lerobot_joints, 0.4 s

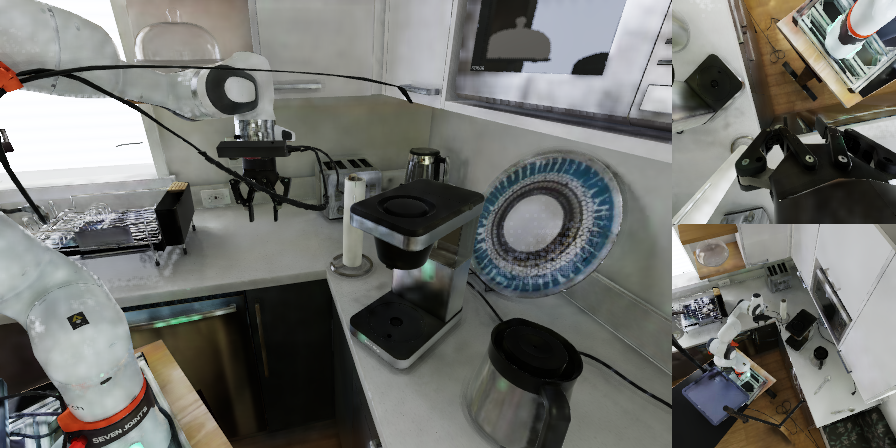R joints 3 -25 9 -129 -3 97 -36, 384 58 276, -13 -15 -98, -72 69 -1, 54. Camera 26 -571 601, 61 66 -44, 72 -69 -2
{"j1.pos": 2.8, "j2.pos": -24.9, "j3.pos": 8.8, "j4.pos": -128.9, "j5.pos": -3.2, "j6.pos": 96.6, "j7.pos": -35.9, "grip.pos": 62}

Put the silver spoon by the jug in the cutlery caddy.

{"j1.pos": -0.2, "j2.pos": -31.9, "j3.pos": 3.3, "j4.pos": -137.3, "j5.pos": -4.4, "j6.pos": 102.6, "j7.pos": -39.1, "grip.pos": 61}
